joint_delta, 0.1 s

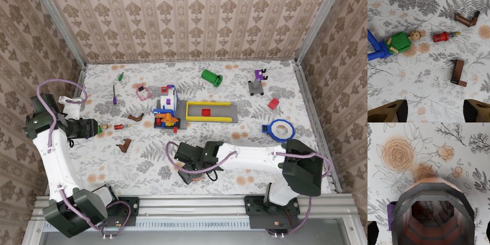R joints 70 90 58 -44 9 30, 133 -18 68, 23 16 -96, 62 -78 2, 90. L joints 29 64 69 -71 18 22, 235 372 218, 48 -9 -87, 0 -99 11, 47. Camera -158 1 948, 49 3 -87, 0 -100 -3

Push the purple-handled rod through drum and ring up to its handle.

R498513498506501487501 L500500500500500500501
